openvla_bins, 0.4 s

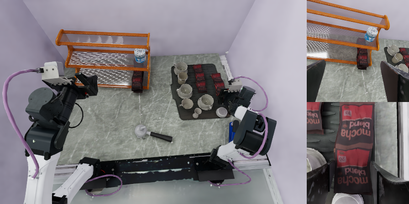R 417 -33 1021, -8 -49 87, 100 -7 5, 57. L -253 -86 621, 8 -85 52, 97 -5 -24, 88. Camera 957, 0 -45 -89

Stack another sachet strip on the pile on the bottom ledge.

102 122 94 127 129 131 114 128 128 128 128 128 128 255
